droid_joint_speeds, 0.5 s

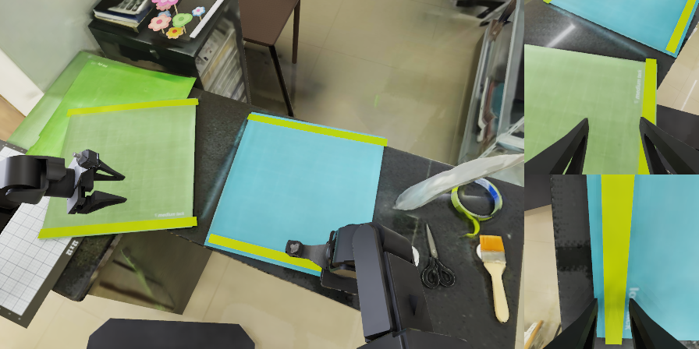R joints -8 67 22 -80 -15 71 34, 278 -502 14, 0 1 -100, 98 -20 -1, 30. L joints 25 -8 -31 88 32 -40 -65, 414 -50 89, 21 -68 -70, -96 -29 0, 50. Camera 148 -394 721, 44 7 -90, 5 -100 -5

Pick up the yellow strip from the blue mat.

[-0.01, 0.00, 0.01, 0.01, 0.02, 0.00, -0.02, 0.69, 0.00, 0.00, 0.00, 0.00, 0.00, 0.00, 0.00, 0.50]
